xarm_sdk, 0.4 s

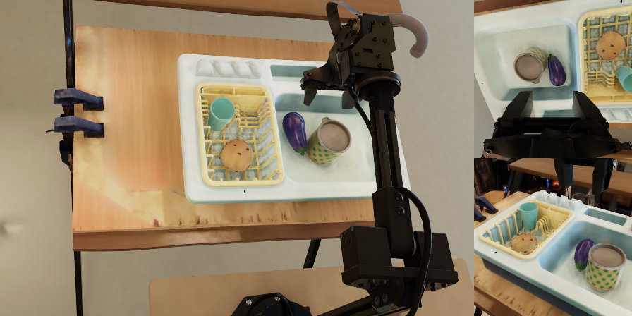R 319 -82 200, 1 -12 -99, 17 98 -11, 50. Camera 11 253 757, 35 -29 -89, -15 -96 25
arm.set_servo_cartesian([318.9, -82.1, 199.5, -173.5, 1.7, 170.3])
arm.set_gripper_position(850)

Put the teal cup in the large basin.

arm.set_servo_cartesian([341.9, 26.3, 190.7, -180.0, -0.3, 176.6])
